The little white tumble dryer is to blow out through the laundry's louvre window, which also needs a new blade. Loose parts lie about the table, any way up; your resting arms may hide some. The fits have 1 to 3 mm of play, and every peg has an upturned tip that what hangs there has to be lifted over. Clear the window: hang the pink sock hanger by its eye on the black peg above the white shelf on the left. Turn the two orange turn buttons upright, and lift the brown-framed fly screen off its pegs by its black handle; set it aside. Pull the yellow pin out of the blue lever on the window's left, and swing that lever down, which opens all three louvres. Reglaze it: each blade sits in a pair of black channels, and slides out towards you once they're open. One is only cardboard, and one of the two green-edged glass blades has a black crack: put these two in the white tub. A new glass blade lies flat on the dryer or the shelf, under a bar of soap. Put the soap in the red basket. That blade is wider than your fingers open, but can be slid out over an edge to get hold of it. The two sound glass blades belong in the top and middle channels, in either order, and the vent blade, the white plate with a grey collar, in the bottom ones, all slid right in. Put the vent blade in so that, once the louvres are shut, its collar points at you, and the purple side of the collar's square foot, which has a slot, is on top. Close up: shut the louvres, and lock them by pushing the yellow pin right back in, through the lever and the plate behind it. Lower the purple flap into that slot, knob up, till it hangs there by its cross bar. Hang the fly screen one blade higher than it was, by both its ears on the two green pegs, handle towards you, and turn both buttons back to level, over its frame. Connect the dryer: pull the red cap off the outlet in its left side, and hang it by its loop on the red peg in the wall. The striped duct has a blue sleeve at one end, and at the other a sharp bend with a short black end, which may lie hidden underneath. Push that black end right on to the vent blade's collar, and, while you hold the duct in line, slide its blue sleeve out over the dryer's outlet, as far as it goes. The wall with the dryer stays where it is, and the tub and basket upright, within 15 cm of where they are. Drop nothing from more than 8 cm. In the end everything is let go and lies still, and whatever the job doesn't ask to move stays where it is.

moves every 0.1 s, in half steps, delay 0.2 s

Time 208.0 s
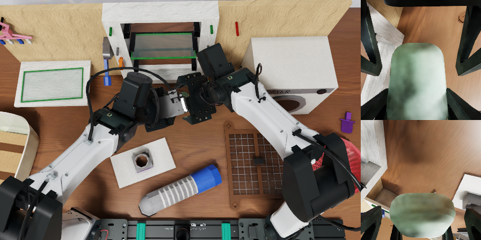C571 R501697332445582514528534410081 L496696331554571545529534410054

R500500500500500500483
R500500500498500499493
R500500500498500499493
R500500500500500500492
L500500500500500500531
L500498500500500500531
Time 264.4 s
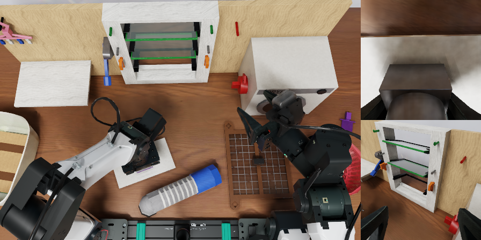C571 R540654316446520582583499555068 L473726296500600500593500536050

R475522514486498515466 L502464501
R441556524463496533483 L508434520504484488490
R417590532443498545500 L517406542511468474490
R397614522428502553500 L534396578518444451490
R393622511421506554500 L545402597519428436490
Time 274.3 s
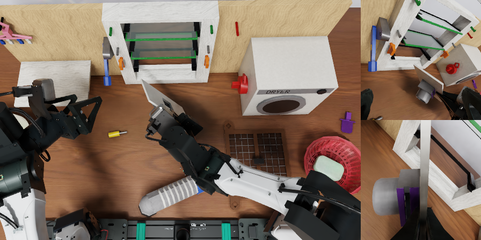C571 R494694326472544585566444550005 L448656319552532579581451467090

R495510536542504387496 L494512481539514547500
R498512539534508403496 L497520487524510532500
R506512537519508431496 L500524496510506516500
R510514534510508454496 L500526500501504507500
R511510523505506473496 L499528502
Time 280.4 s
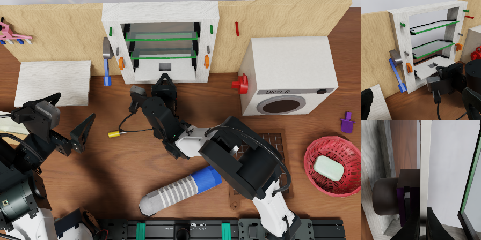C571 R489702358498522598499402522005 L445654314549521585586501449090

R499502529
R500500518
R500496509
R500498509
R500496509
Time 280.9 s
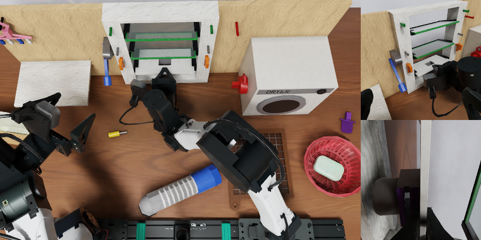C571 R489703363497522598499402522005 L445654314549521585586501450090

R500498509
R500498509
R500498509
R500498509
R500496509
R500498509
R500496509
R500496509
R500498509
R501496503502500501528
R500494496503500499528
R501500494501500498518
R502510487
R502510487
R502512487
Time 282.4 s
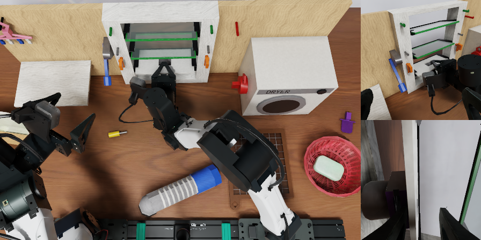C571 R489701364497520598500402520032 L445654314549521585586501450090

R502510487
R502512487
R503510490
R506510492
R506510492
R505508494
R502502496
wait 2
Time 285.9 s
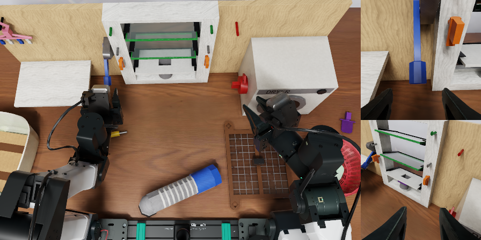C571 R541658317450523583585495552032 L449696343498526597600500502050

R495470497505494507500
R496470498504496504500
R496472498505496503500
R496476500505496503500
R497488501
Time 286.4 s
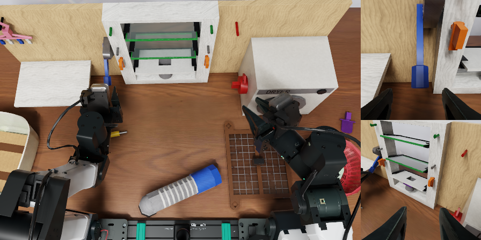C571 R540656316447522582584499554032 L449696344497525597600500503050

R499494502
R499496502
hold
hold
hold
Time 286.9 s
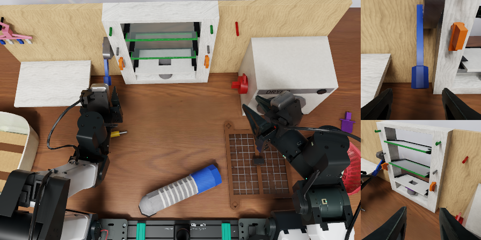C571 R539654315446520582583499555032 L449696344497525597600500503050

hold
L502504510
L502506523
L502512537
L500514545
L500512540
L499512533
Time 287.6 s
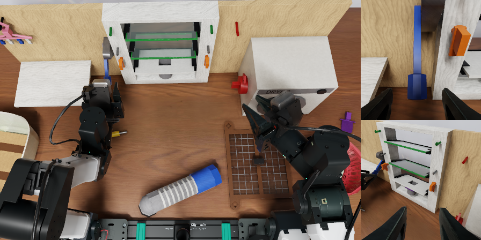C571 R539654316446520582583499555032 L450696348497524597600500503050

L495506518
L495506506
L494504499
L494504499
L496504500
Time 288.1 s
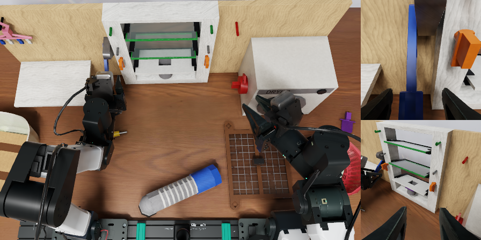C571 R539654316446520582583499555032 L450698353497524597600500504050

L496504500
L496504500
L498504499
hold
hold
L501502498499502502495
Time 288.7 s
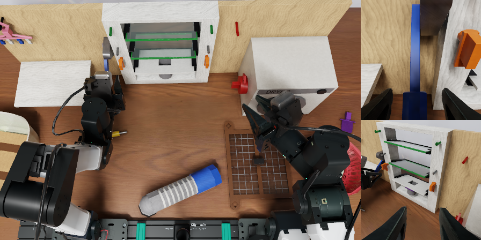C571 R539654316446520582583499555032 L450698353497525597600499503050

L499502497499502502495
L498502499499500502495
L498502499500500500495
L499502497500500500495
L499502497500500500495
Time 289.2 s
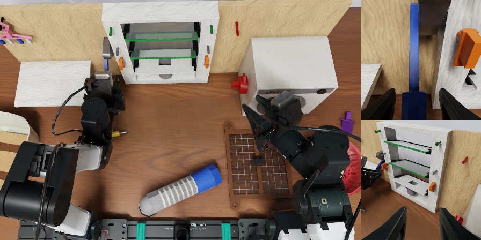C571 R539654316446520582583499555032 L450698353498525597600499502043

L499502497498500499495
L499502497500500500495
L499502497500500500495
L499504497498500499495
L499504497497500501495
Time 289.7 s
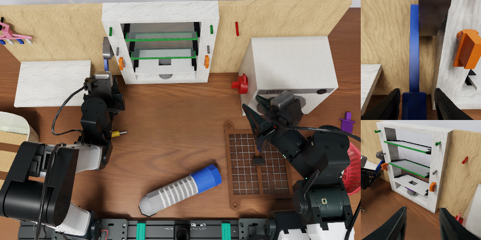C571 R539654316446520582583499555032 L450698354498524597600499502034

L499504497497500501495
L501502498500500500495
L501500498500500500495
L501502498500500500495
L501500498500500500495
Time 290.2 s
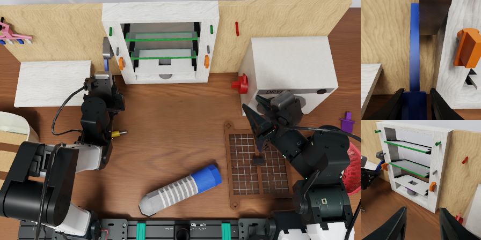C571 R539654316446520582583499555032 L450698353498525597600499502025

L501500498500500500495
L503500499500502500495
L503500499500502500495
L503500499500502500495
L504498497498502499508
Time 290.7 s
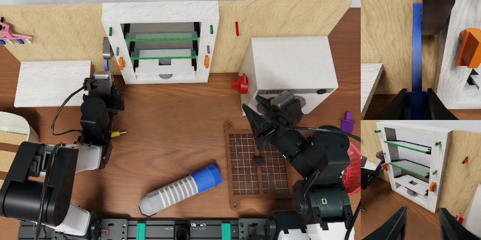C571 R539654316446520582583499555032 L449698353497525597600499503020

L504496496496502500500
L504492493491500500500
L502488492489500499500
L498486490489500499500
L498482490489500499500
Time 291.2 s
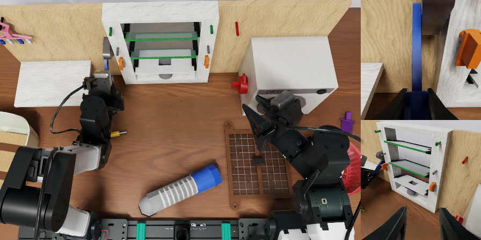C571 R539654316446520582583499555032 L449697353497528596600500503020

L498480490489500499500
L500480491489500499500
L500478491489500499500
L499478493489498499500
L499474493489498499500
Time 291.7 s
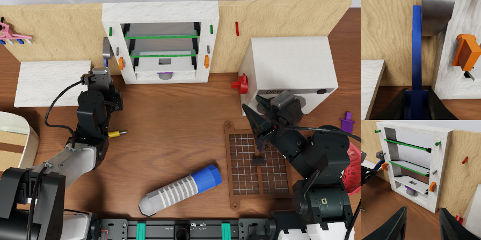C571 R539654316446520582583499555032 L449695351498537593600500503020

L499474493489498499500
L499470493489498499500
L498468495489498499500
L498466495489500499500
L498464495489500499500
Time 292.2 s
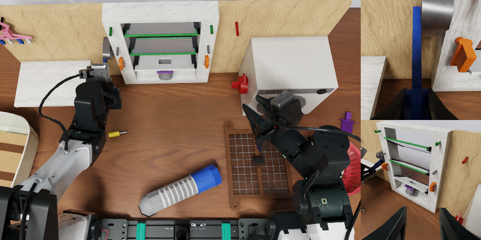C571 R539654316446520582583499555032 L449693350498547588600500503020

L499460497489500499500
L501456498491500500500
L500452500492500498500
L499450502492500498500
L498446504492500498500
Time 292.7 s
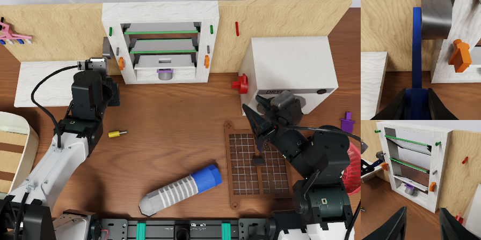C571 R539654316446520582583499555032 L449690349498558582600500503020

L500444504489500499500
L501446507489500499500
L501448512491500500500
L501452516491500500500
L500450518492500498500
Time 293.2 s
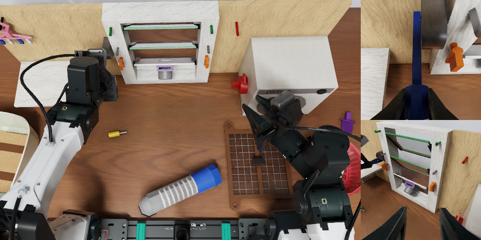C571 R539654316446520582583499555032 L449685348498568573600500503020

L501448521494500499500
L503446521494500499500
L502446523495500497500
L502444528496500498500
L502444528498500499500
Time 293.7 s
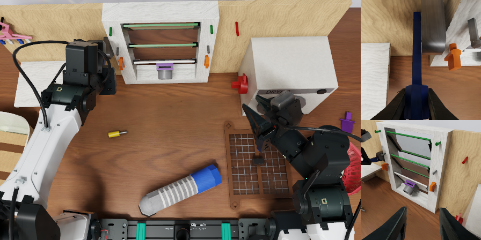C571 R539654316446520582583499555032 L449682348498578563600500503020

L502444532498500499500
L501442534501500498500
L502442537501500498500
L501442538505500498500
L502442539510500498500
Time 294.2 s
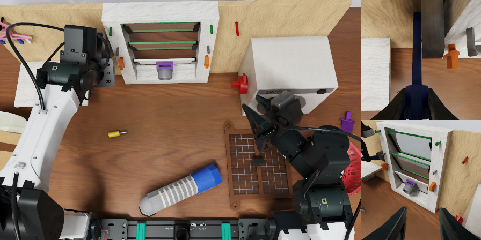C571 R539654316446520582583499555032 L449679348498585553600500503020

L501446538514500498500
L501448538518500500500
L502450537519500498500
L502450537519500498500
L502450537519500498500
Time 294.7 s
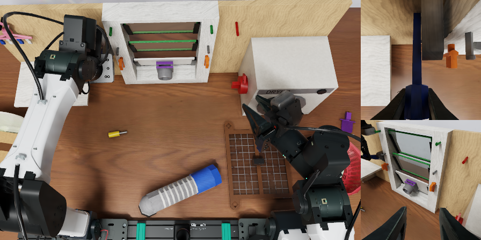C571 R539654316446520582583499555032 L449678349498588547600500503020

L502450537519500498500
L502458532518500500500
L502466528513500500500
L502472523511500501500
L500478518509500500500
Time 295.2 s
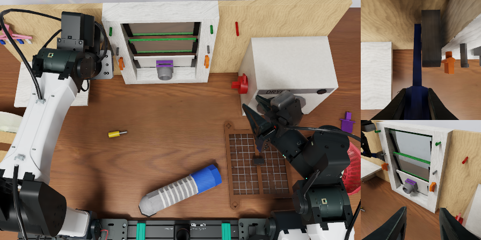C571 R539654316446520582583499555032 L449675351499586551600500503020

L501480516509500500500
L500486513506500501500
L500488509
L500488509
L500490509
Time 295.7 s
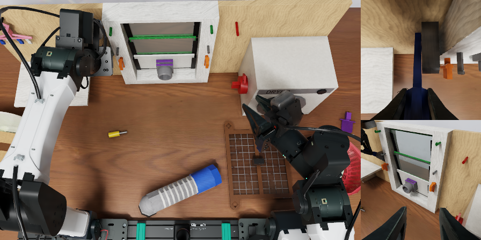C571 R539654316446520582583499555032 L449673352499585553600500503020

L500490509
L500488509
L498490508
L497490510
L498490508
L500490509
L500490509
L498488508504500500526
L497488510504500500526
L499504493497500501513
L497524483490500502500
L497526483490498502500
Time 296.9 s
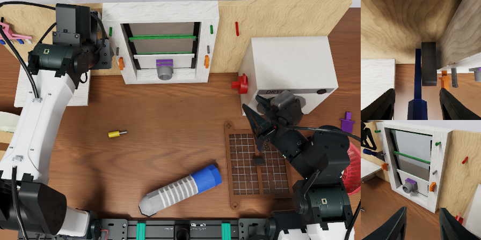C571 R539654316446520582583499555032 L449669356499581559600499503045

L497524483490498502500
L498522486491498500500
L498516490
L498508495
L499504497
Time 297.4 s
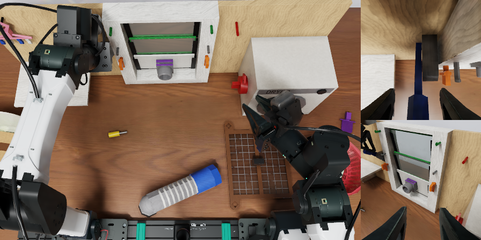C571 R539654316446520582583499555032 L449671354499583556600500503045

hold
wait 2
L500488491
L500476482
L501442467
L502406456509500500500
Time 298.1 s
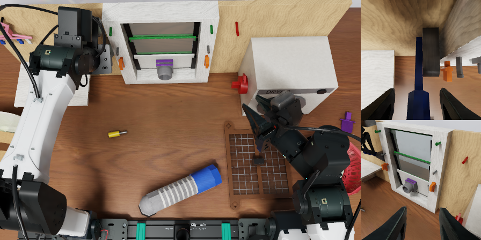C571 R539654316446520582583499555032 L449672353498585553600500503045

L504384457515498497500
L506378461516496495500
L501436462500484487500
L498492465486472479500
L490544453469450464500
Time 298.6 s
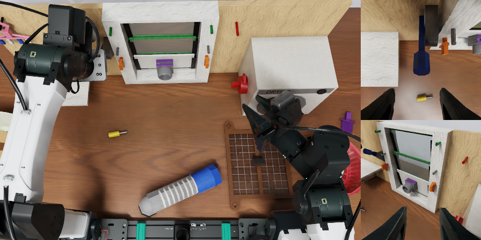C571 R539654316446520582583499555032 L448663342498588547600499505045

L487572442458432454500
L482596435448414447500
L486602435448404444500
L492602445450396443500
L498600450451390442500
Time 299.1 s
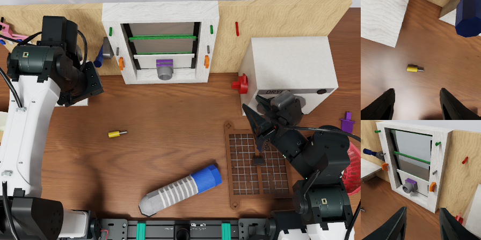C571 R539654316446520582583499555032 L445675329505598521589486543045

L502610465453388442500
L502618479455386443500
L505614489460400451500
L508602493464414457500
L514584498474436467500
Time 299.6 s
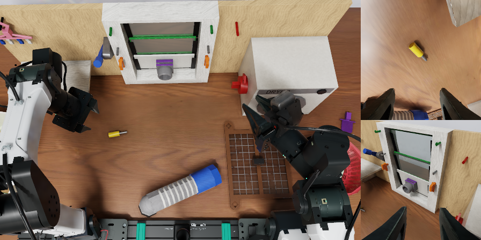C571 R539654316446520582583499555032 L441700320530595502534488593045

L517572502481452475500
L521550504488470483500
L519532503493482487500
L512514504497490492500
L507506504498494495500
